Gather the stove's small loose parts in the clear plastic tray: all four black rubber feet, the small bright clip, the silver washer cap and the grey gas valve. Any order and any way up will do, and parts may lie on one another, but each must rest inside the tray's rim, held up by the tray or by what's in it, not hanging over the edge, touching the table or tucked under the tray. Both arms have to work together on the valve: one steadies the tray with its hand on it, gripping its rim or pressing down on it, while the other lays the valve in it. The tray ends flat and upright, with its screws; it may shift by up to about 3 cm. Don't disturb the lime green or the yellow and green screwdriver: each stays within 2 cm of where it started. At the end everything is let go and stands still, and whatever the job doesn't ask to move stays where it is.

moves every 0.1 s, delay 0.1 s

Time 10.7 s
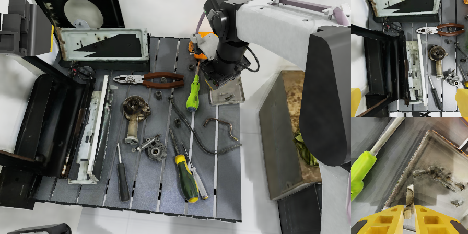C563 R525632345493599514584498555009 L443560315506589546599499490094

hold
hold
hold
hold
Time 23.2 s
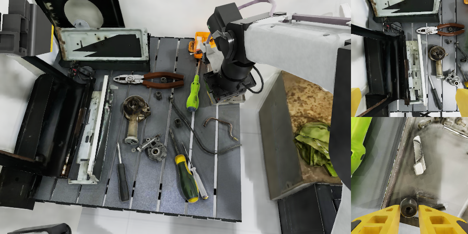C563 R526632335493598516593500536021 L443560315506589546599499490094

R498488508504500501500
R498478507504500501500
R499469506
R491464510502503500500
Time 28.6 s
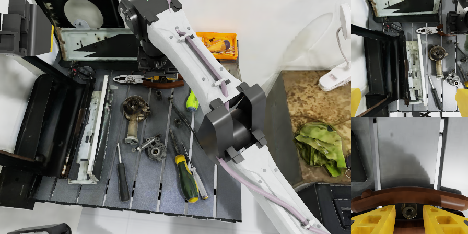C563 R489632351501598517600500494025 L443560315506589546599499490094

R500505497
R500505498
R501505498
R500505495497500499500
R499504492496500500500
R499504492496500500500
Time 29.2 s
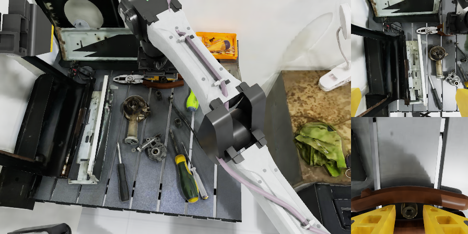C563 R489632350501599517600500494025 L443560315506589546599499490094

R499496496
R498494501501500501500
R498494504502500501500
R499495502
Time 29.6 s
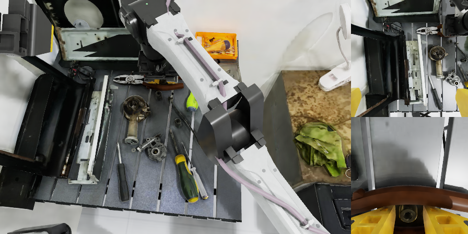C563 R489635349502599514600498494025 L443560315506589546599499490094

R499495502
R499495502
R499495502
R499495502
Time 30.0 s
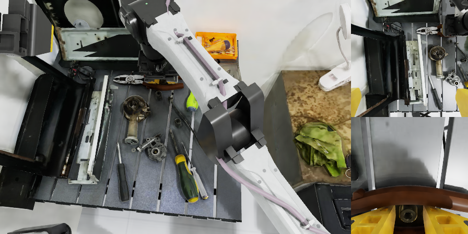C563 R489635349502599514600498495025 L443560315506589546599499490094

R499495502
R499495502
R499495502
R499495502502501501483
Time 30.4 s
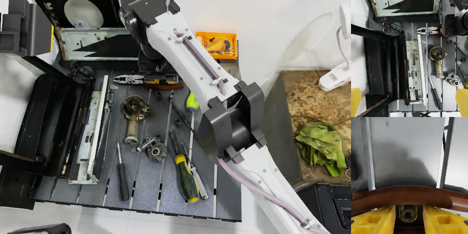C563 R489635349502599514600498495025 L443560315506589546599499490094

R499495502502501501483
R500495502502501500492
R501495502501501500493
R501495502501501500493
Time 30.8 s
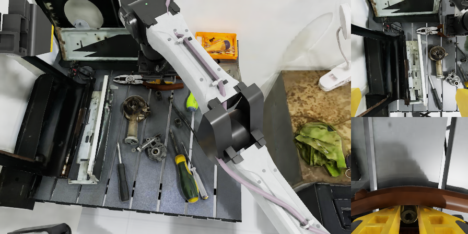C563 R489635349502599514600499495015 L443560315506589546599499490094

R501495501501501500493
R500489502502501501490
R499482504504501502490
R498470506506501503490
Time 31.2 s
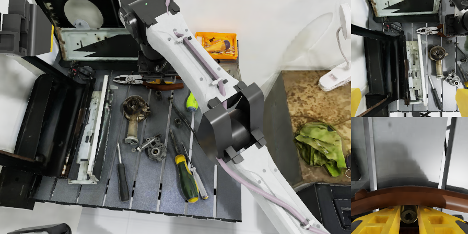C563 R489635349502599514600499495015 L443560315506589546599499490094

R497457507509501505490
R496445508511501506490
R495433510513501508490
R496436509513501507490
R497444508511501506490
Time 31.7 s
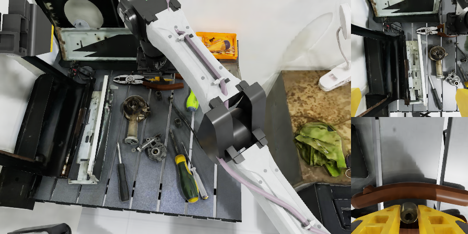C563 R488631350500599517600501495015 L443560315506589546599499490094

R498457506509501505490
R499465504507501504490
R499467504507501504490
R499467504507501504490
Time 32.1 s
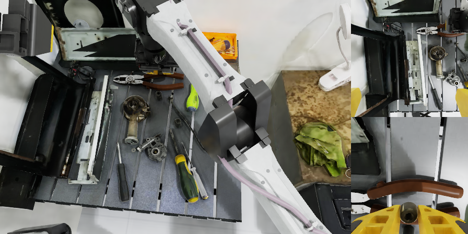C563 R488626351498598520600503495015 L443560315506589546599499490094

R499469504506501503490
R499475504505500503490
R499486502503500502490
hold
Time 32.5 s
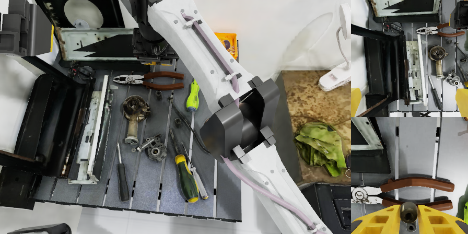C563 R487617352495597526600507495015 L443560315506589546599499490094

R500507500
R500507500
R500507500
R500507500
R500507500
R501507500
R500506500
R500506500
R500506500
R500506500
R500504500
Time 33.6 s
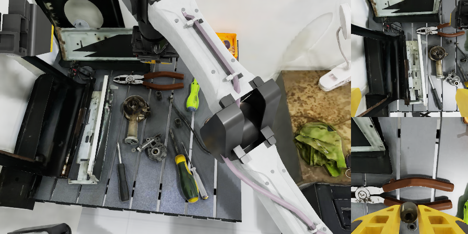C563 R487617352495596526600507495015 L443560315506589546599499490094

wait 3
R501499501
R503499502
R507498504
R510497507500500499490
R515496509
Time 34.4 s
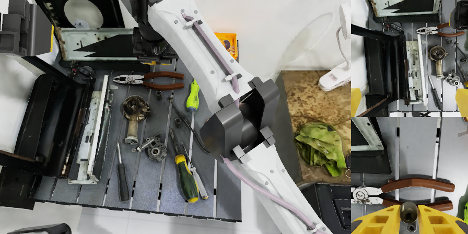C563 R487618352495596526600507495015 L443560315506589546599499490094

R524495508498500498490
R530486509
R534485507499500498490
R534484506
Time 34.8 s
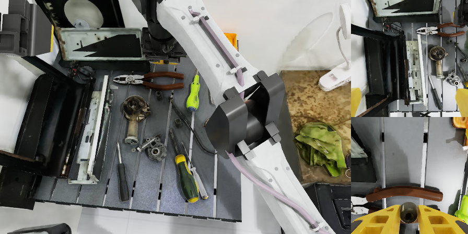C563 R493620355497597524600504494015 L443560315506589546599499490094

R535493502
R537497498499498499490
R538498496
R539499491503498501490
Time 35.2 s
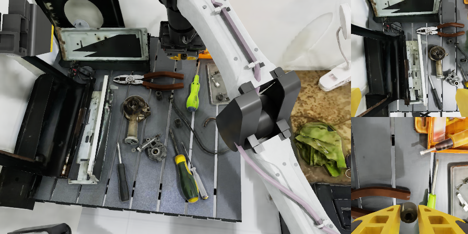C563 R504618355501598519600500493015 L443560315506589546599499490094

R540501484504498501490
R543504475504498501490
R548507465504498501490
R550508454504498501490
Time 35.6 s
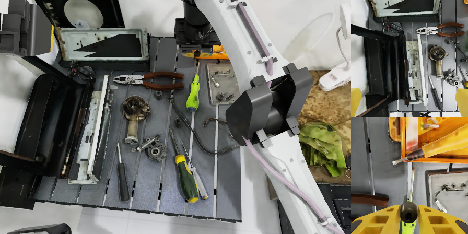C563 R512619358503598517600498493015 L443560315506589546599499490094

R553509446504498501490
R557510439505499502490
R557509433505499502490
R555508429506499502490
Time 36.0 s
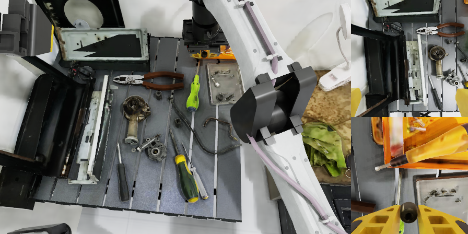C563 R516621359504599515600497494015 L443560315506589546599499490094

R555508428506499502490
R556508428506500502490
R556508429506500502490
R556508429507500502490
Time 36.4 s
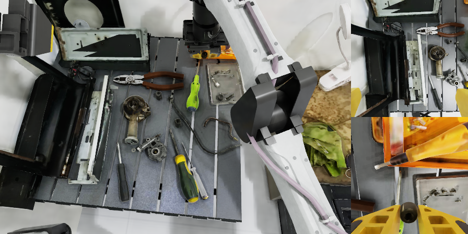C563 R516621359503599514600498495015 L443560315506589546599499490094

R556508429507500502490
R555508429507500502490
R555508429507500502490
R554508428507500502490
R554508429507500502490
R554508429507500502490
R554508429507500502490
R554508429507500502490
R554508429507500502490
R554508429507500502490
R554508429507500502490
R554508429507500502490
R554508429507500502490
R554508429507500502490
R554508429507500502490
R554508429507500502490
R554508429507500502490
R554508429507500502490
R554508429507500502490
R554508429507500502490
R554508429507500502490
R554508429507500502490
R554508429507500502490
R498494506502500501490
R497493509
R506496494496500498490
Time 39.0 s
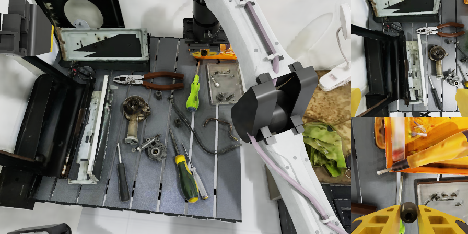C563 R515620362501598520600500495015 L443560315506589546599499490094

R512506478489500496490
R513522475485500494490
R511533476483500494490
R510535476484500494490
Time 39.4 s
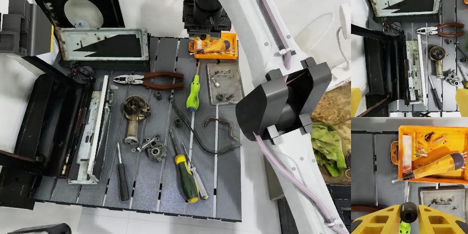C563 R515612364498596527600503494015 L443560315506589546599499490094

R509529478486500495490
R510524474486500495490
R509523478488500495490
R507529482488500495490
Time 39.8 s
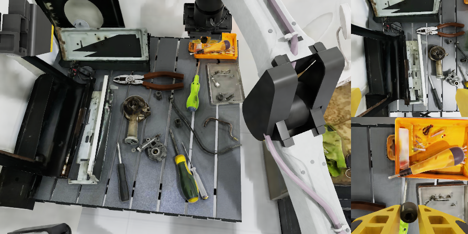C563 R516612363499597525600502494015 L443560315506589546599499490094

R506532484488500495490
R506532485489500496490
R505530488490500496490
R505529487490500496490
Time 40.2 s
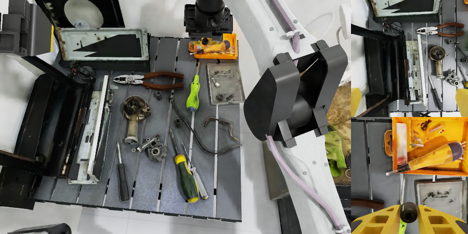C563 R516614362500598522600501494015 L443560315506589546599499490094

R504522489492500497490
R503521491493500497490
R502515495496500498490
R501509498
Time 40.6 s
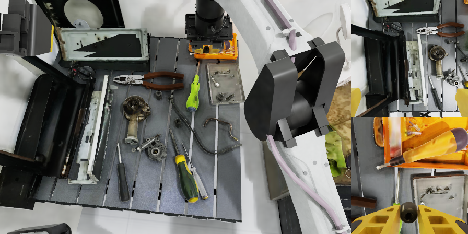C563 R517618359502599516600499494015 L443560315506589546599499490094

R501507498
hold
hold
R500494502
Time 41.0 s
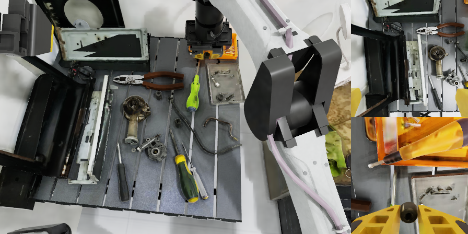C563 R518621358504599513600497494015 L443560315506589546599499490094

R499494502
R499494502
R499494502
R499494502
R499494502
R499494502
R499495501
R500497500
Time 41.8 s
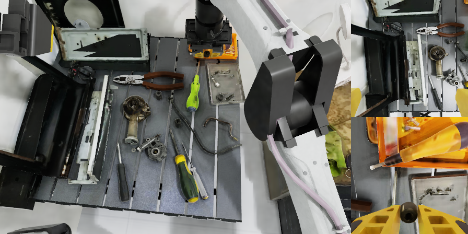C563 R518621359504599514600497494015 L443560315506589546599499490094

R500498499
R500498499
R506499491
R512501482501499501490
R521502469501499501490
R526503463
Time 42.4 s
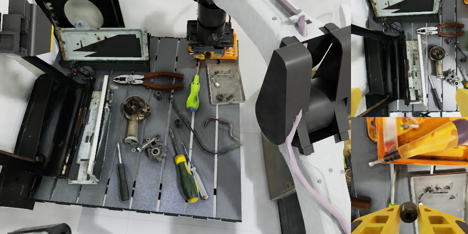C563 R519620356502598518600499494015 L443560315506589546599499490094

R523506467499499500490
R520516470
R517524472498498500490
R516526472497499500490
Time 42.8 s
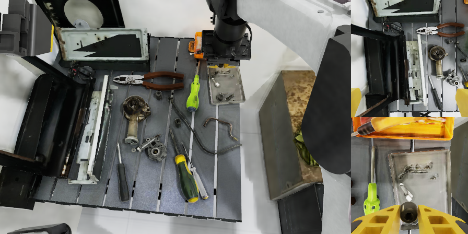C563 R526619348501598522600500494015 L443560315506589546599499490094

R513521478497499500490
R508520485
R504520491
R502521492497499500490
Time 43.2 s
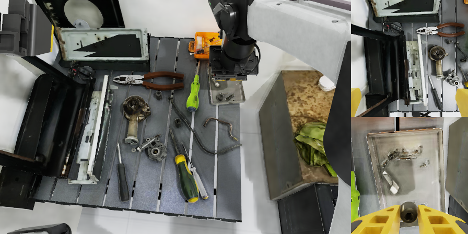C563 R530624343502597522600500494015 L443560315506589546599499490094

R502520492497499500490
R502521492497499500490
R502521492496499500490
R503521492496499500490
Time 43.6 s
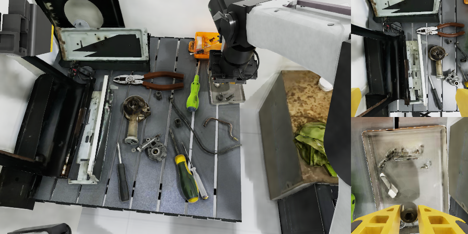C563 R530627343501597523600500494015 L443560315506589546599499490094

R502521492496499500490
R503521491495499500490
R502519491495499500490
R502518492495499500490
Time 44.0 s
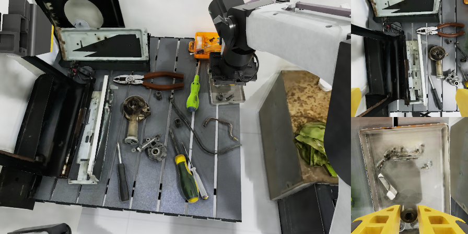C563 R530628343501597524600500495015 L443560315506589546599499490094

R502518492495499500490
R502518492495499500490
R502518492495500500490
R501516492496500500490
R501514494496500500490
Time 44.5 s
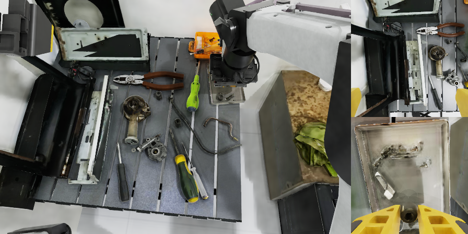C563 R530629342501597523600500495015 L443560315506589546599499490094

R500511496497500500490
R500507498
R500502499
hold
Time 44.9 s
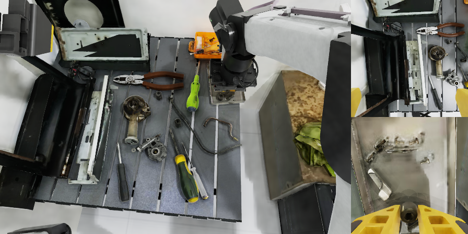C563 R530632340501598520600500495015 L443560315506589546599499490094

hold
R500500500500500500514
R500499500500500500511
R499494503502500500507
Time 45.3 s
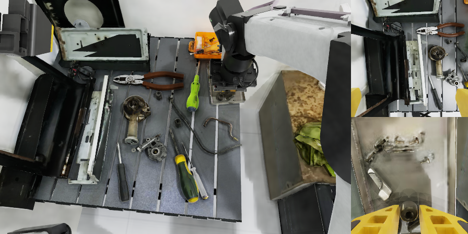C563 R530632340501598520600500495022 L443560315506589546599499490094

R499488506503500501500
R499478506503500501500
R499468506503500501500
R491455502504502501500
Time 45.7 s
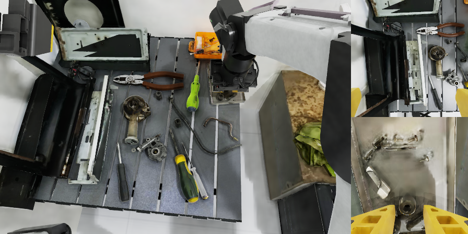C563 R531632339501598518600499495026 L443560315506589546599499490094

R482443501506503502500
R472450493506507502500
R462460488507509502500
R461473483506511502500
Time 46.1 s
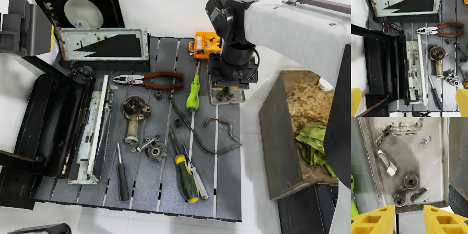C563 R527625336502599515600499492026 L443560315506589546599499490094

R463479481505513501500
R465481478504515500500
R469482478503514500500
R469486478503514500510
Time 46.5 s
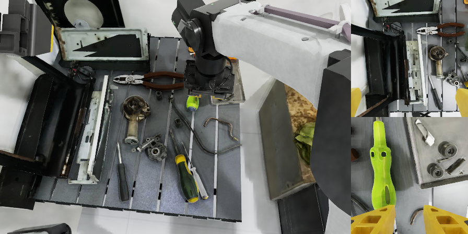C563 R515623329503599514599499483026 L443560315506589546599499490094

R472489481503514500510
R474491483503513500506
R478492487503511500500
R483495490503509499500
